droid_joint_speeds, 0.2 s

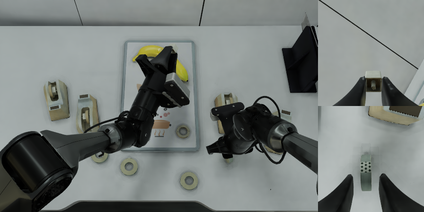R joints 28 99 -48 -1 45 11, 246 -183 54, 0 0 -100, 28 -96 0, 27. L joints -45 117 -61 -30 -55 73, 442 -19 212, 93 -37 -1, -22 -53 -82, 17. Camera 5 1 875, 41 1 -91, 1 -100 0

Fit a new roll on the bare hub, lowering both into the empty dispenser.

[0.00, -0.01, 0.00, 0.00, 0.01, 0.00, 0.72, 0.00, 0.00, 0.00, 0.00, 0.00, 0.00, 1.00]
